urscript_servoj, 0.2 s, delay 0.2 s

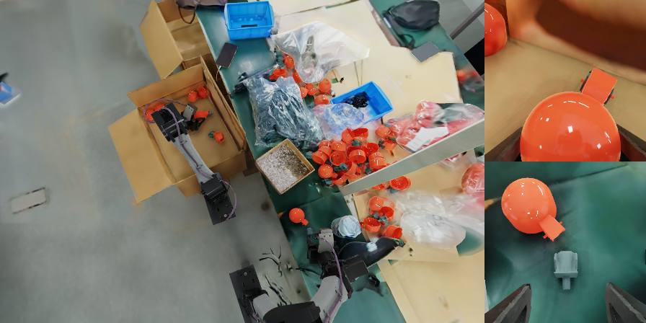R joints 2 98 49 -29 -37 -68, 303 -94 369, 15 61 -78, 96 -26 -2, 53. L joints 104 161 92 -8 60 63, 34 679 182, 81 32 -48, 45 -87 18, 58. Camera 46 42 1336, 10 26 -96, 94 -35 0
servoj([0.0342, 1.7057, 0.8605, -0.5122, -0.6448, -1.1944]) # right
rq_move(105) # right
servoj([1.8117, 2.8017, 1.6039, -0.1321, 1.0498, 1.0914]) # left
rq_move(89) # left

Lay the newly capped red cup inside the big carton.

servoj([0.0343, 1.7057, 0.8605, -0.5122, -0.6462, -1.1944]) # right
rq_move(102) # right
servoj([1.8117, 2.8017, 1.6017, -0.1321, 1.0498, 1.0914]) # left
rq_move(21) # left
